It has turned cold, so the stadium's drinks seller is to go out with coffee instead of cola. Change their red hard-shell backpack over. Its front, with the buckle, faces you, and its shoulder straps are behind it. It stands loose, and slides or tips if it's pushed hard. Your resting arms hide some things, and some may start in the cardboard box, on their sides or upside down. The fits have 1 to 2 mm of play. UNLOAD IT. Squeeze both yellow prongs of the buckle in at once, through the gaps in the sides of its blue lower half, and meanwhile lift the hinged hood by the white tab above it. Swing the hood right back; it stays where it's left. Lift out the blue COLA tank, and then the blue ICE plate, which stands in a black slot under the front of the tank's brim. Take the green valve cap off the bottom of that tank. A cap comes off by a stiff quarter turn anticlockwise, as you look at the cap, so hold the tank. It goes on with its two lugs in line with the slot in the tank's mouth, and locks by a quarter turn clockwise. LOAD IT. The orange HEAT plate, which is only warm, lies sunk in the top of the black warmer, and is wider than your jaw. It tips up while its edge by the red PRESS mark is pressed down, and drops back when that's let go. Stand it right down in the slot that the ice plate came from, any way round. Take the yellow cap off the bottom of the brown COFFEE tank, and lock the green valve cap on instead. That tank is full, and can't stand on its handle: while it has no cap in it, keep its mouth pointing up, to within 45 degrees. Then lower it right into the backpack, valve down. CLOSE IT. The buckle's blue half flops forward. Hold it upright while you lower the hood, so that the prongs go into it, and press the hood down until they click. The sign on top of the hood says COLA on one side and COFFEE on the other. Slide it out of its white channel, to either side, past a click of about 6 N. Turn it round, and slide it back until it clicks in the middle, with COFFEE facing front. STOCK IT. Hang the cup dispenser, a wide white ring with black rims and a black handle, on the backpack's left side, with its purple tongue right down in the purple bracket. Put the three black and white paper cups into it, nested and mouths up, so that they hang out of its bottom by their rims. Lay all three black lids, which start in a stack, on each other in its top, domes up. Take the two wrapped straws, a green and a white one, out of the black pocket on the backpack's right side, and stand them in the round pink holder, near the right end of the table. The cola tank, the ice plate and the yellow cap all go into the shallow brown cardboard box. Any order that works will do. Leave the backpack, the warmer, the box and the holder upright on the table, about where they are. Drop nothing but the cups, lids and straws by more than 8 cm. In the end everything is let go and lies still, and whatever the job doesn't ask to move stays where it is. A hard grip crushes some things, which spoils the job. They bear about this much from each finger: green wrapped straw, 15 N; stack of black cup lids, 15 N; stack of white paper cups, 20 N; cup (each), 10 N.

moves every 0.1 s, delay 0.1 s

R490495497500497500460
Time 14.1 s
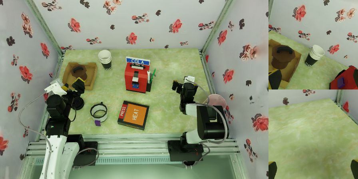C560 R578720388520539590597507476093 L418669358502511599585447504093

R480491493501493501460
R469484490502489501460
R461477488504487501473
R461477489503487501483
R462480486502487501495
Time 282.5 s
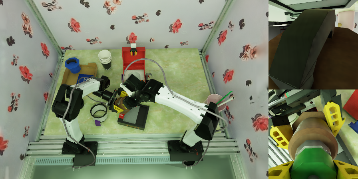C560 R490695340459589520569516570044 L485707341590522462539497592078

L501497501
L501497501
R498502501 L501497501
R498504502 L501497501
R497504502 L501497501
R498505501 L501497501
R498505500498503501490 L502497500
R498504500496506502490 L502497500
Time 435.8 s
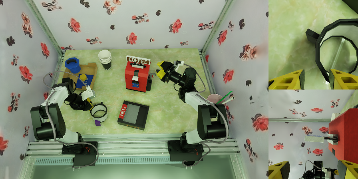C560 R528678388420498560498600500060 L430727351554584508542481411032

L511492508503500493500
L511492507502500493500
L511492506502500493500
L510492506502500493500
L508492506502500493500
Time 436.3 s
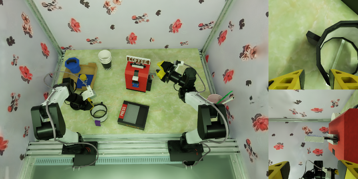C560 R528678388420498560498600500060 L431727351556582508542480411032

L506493505502500495500
L504494505502500497500
L502495505
L500496504
L499496504
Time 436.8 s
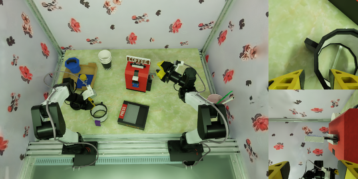C560 R528678388420498560498600500060 L433726352560580509541479411032

L499497503
L499498502
hold
hold
L504502500
L509506500501501501500
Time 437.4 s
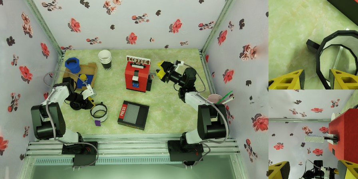C560 R528678388420498560498600500060 L433725352560580509541480411032

L511510500
L510513499
L508515496
L506516495
L505516494
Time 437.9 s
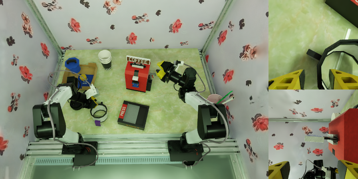C560 R528678388420498560498600500060 L437727354560580511539483410032

L504516495
L504517494
L504517493
L502516492
L500514492497499501500
